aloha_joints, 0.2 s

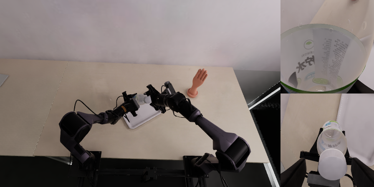R joints 43 88 -72 7 40 82, 292 -16 254, 45 48 -75, -52 -54 -66, 63. L joints -37 99 -35 2 -39 42, 355 54 129, 75 -55 -35, -63 -47 -62, 59. Camera -113 28 951, 53 1 -85, 6 -100 3
[-0.653, 1.725, -0.609, 0.039, -0.677, 0.727, 0.59, 0.748, 1.542, -1.253, 0.128, 0.699, 1.428, 0.63]

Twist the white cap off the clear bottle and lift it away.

[-0.653, 1.725, -0.609, 0.039, -0.677, 0.727, 0.53, 0.749, 1.554, -1.240, 0.141, 0.697, 1.422, 0.63]
